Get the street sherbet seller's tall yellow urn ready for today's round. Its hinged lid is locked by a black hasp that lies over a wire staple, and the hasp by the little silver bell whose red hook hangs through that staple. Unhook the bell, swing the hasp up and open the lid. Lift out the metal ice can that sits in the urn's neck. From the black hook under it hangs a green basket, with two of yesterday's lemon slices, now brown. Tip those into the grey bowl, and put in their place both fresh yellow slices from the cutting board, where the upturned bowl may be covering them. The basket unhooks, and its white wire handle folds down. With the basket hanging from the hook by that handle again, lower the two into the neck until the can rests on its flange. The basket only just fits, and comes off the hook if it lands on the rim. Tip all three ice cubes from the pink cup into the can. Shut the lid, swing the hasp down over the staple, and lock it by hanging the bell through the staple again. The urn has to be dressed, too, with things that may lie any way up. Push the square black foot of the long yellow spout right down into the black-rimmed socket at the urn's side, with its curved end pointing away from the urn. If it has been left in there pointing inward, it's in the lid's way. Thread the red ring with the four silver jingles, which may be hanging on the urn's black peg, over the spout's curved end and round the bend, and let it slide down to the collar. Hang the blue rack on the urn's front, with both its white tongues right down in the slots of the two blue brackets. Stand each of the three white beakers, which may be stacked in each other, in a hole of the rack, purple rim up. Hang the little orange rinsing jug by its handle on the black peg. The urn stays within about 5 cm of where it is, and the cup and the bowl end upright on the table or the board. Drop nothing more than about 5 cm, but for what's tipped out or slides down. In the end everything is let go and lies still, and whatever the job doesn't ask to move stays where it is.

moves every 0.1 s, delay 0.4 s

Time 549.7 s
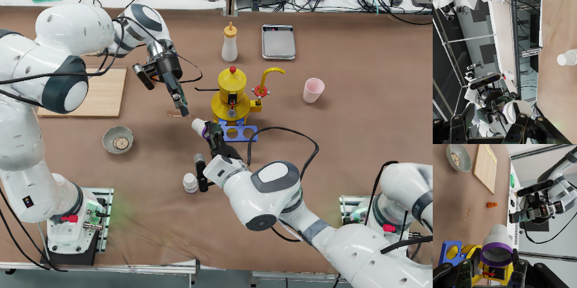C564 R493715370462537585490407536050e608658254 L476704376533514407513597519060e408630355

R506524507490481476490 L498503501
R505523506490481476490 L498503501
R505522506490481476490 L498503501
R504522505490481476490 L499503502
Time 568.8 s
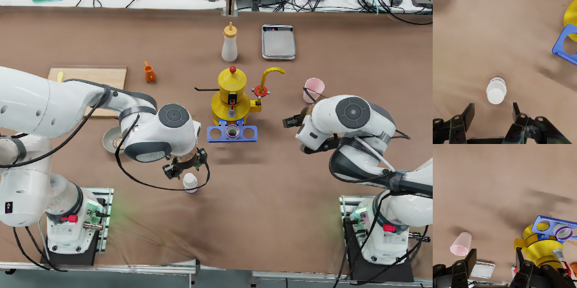C564 R564726383491589545403502477062e655628280 L477751346500600499588500547060e380616326

L497499501
L497499501
L497500502
L497500502
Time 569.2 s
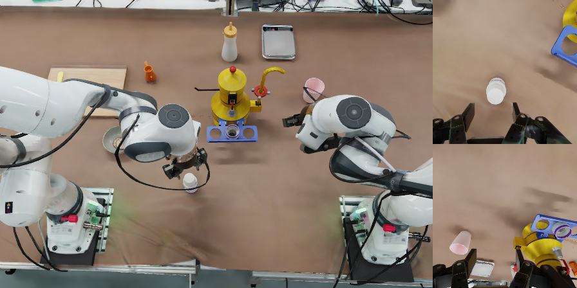C564 R563725384490588546403501477062e655628280 L477750346500600500588500547060e380616326

L497500502
L497500502
L497500502
L497500502
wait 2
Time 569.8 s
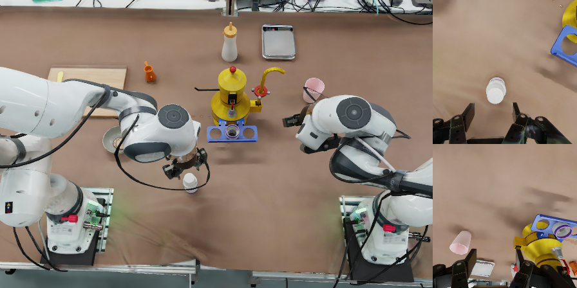C564 R563725384490588546403502477062e655628280 L477750346501600500588500547060e379616326

hold
hold
hold
L501513499
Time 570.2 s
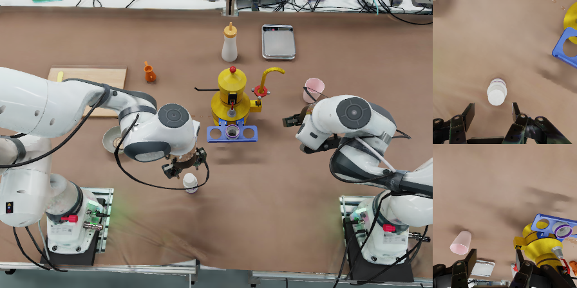C564 R563725384491588546403501477062e655628280 L476750347500600500588500547060e379616326

L501523499
L502530500
L504534500
L506534500
L507531500
L508527500
L508523499
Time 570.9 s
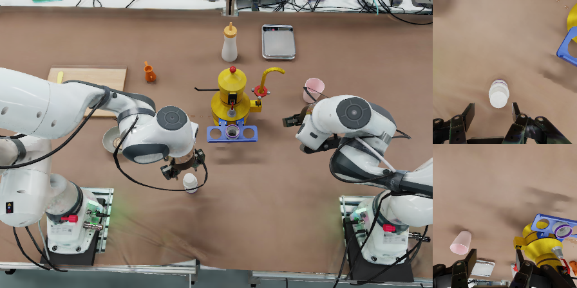C564 R563725384491588546403501477062e655628280 L474753346500600500588500547060e380617326

L508521499
L508519498
L508519498
L507519497
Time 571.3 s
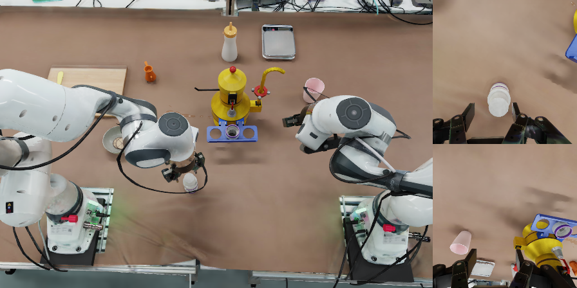C564 R563725384491588546403501477062e655628280 L474759347499600501588500547060e386617327

L507517497
L507515497
L507513497
L507511498
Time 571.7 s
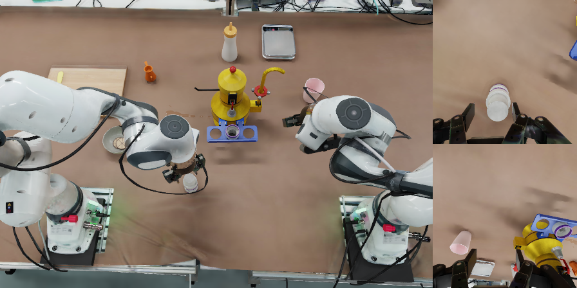C564 R563725383491588546403501477062e655628280 L474762347499600501588500547060e389617327

L507510498
L507510498
L507510498
L507510498
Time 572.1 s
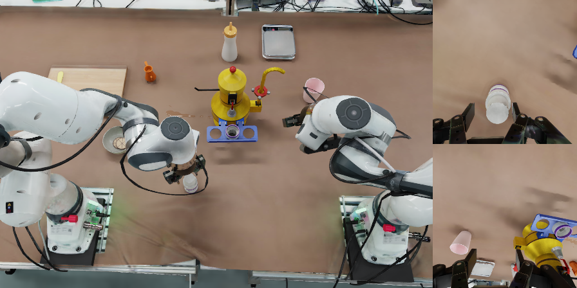C564 R563725383491588546403501477062e655628280 L474764347499600501588500548060e390618327

L506510498
L505507499
L504504499
L504500500
L504498500
